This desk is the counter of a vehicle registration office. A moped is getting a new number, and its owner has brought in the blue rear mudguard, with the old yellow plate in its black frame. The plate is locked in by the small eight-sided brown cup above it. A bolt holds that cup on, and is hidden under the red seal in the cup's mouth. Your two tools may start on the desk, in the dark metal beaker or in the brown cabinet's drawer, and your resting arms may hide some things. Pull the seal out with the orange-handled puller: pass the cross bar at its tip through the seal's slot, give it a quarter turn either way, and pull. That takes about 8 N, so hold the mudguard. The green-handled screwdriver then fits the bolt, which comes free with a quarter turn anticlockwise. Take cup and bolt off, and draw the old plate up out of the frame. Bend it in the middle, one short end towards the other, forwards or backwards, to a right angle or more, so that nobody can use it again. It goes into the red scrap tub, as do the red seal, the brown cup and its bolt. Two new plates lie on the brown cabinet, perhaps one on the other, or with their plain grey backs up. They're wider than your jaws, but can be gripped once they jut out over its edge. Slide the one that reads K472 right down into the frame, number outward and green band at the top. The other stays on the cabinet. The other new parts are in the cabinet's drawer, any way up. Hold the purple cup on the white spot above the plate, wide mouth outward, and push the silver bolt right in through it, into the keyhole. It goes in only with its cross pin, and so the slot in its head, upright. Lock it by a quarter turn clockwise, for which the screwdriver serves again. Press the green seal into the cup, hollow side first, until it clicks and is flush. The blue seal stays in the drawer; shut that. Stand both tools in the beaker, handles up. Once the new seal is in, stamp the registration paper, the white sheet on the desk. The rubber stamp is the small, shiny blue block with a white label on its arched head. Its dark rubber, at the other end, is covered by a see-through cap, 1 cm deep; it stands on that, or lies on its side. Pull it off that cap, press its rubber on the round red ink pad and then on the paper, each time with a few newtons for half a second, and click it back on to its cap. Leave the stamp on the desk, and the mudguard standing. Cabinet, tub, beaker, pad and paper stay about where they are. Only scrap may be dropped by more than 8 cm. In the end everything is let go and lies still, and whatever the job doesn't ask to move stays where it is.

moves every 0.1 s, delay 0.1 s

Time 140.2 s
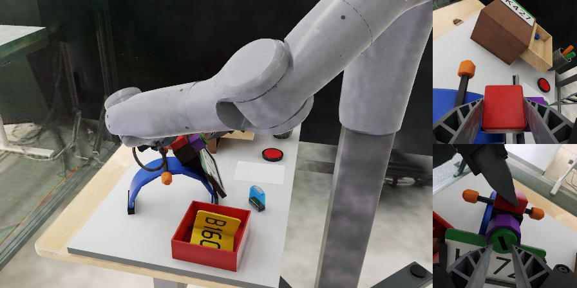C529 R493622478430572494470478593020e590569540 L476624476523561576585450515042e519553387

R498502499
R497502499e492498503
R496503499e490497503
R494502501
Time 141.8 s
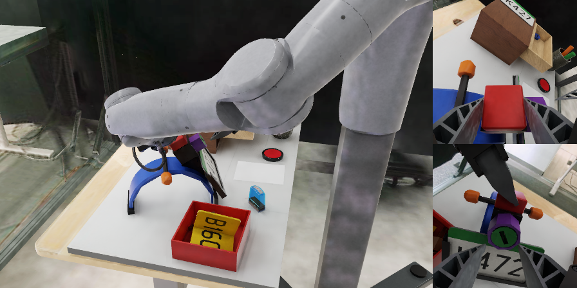C529 R495620478430571495470478593035e588567543 L476624476523561576585450515042e519553387

R506500501
R501501501
hold
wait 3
R507504511499504499472 L500500500500500500517
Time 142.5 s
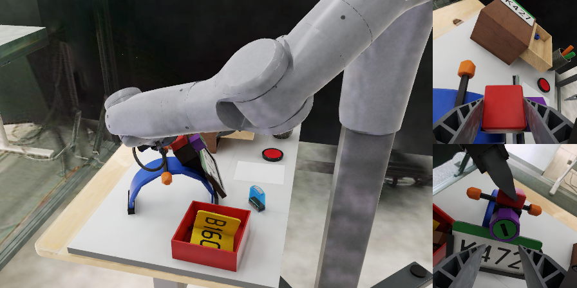C529 R498619478430571495470478593035e591566545 L476624476523561576585450515042e519553387

R513507521497507499472 L500500500500500500517
R523512535496512498485 L498496494499500500514
R529515546496516497500 L495493486
R533517551496517496500 L493486478500499503500
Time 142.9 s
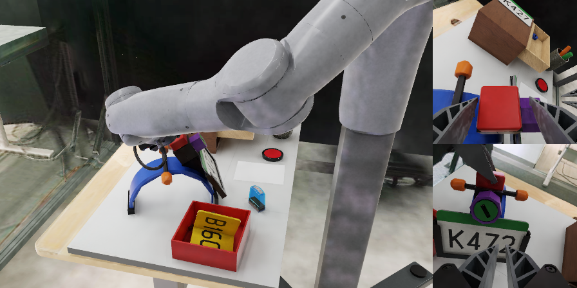C529 R505623491431572502486484598007e599562549 L476623475524561576585449514057e520552384

R533517551496516497500 L492481474502498506500
R533517551496516497500 L504485476505496515479
R534517551496516496500 L518491481508495523479
R533516552496517496500 L531493483511496527489
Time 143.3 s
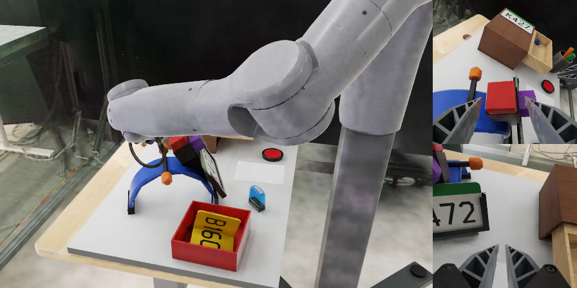C529 R517629511436576512510492599007e609553556 L476614468507557582593468515038e528549369

R533516551496517497500 L534494483512495529500
R533516551496516497500 L537496483512494529500
R533516552496516496500e505468517 L537496484512494529500
R525518544498513497500 L534498485510495524500
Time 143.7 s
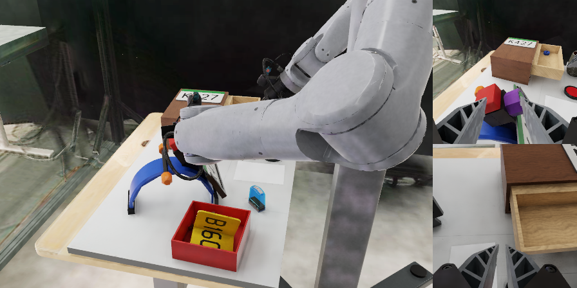C529 R528634529442579520532499595007e614544561 L486610464479539590598506520037e543547354

R517520535499509498500 L530499487508496520500e528499488
R504523519499505499500 L522501491505497514500e521503494
R492523510 L514502493504498509500
R482513503 L506501496502499505500
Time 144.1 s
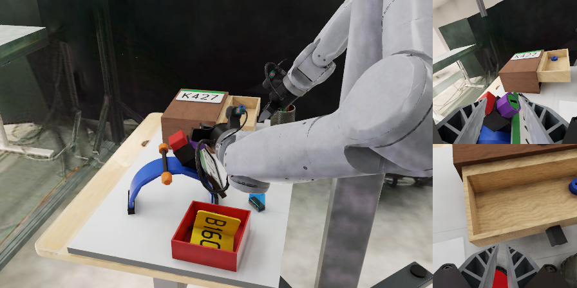C529 R532644541447581525542500591007e614542562 L496607460466519592591531527037e553546349

R478504502 L502504497
R470499504 L500503498
R463498506 L500503498
R459498507 L500503498
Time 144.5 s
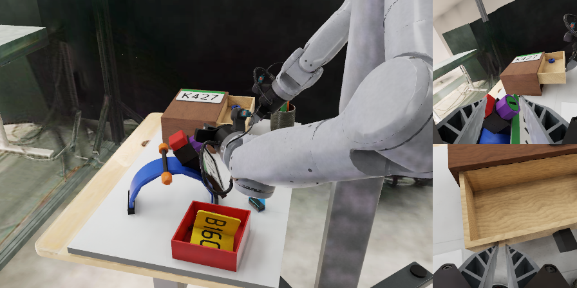C529 R522646542448582525542499591007e611548560 L497608460466519592591532528037e554546349

R459497507 L500502498
R460497506 L500502497
R460497506 L500502498
R468497504 L500502498
